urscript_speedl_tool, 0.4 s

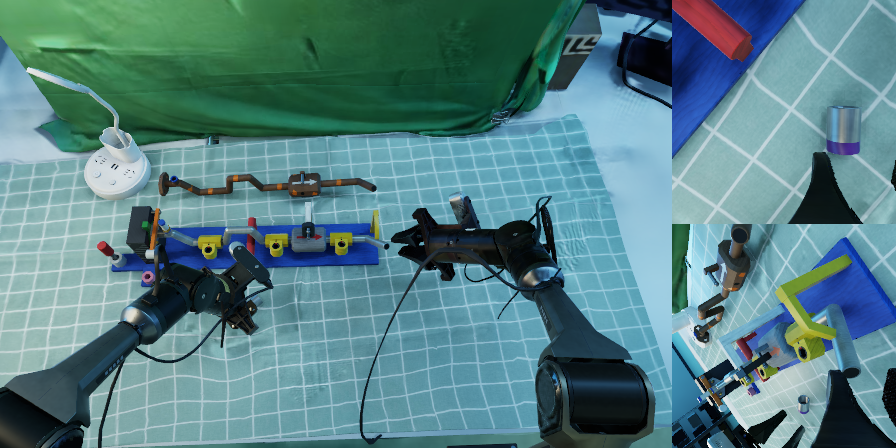R 134 784 336, -68 67 30, 45 70 -55, 26. L -161 850 241, 19 97 17, 67 0 -74, 40. Camera 902, 1 90 43, 100 -2 0

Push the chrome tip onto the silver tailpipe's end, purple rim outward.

speedl(in_tool([0.000, 0.000, 0.000, 0.00, 0.00, 0.00]), a=5) # right
rq_move(187) # right
speedl(in_tool([0.003, -0.002, 0.035, 0.02, 0.01, -0.01]), a=5) # left
rq_move(152) # left
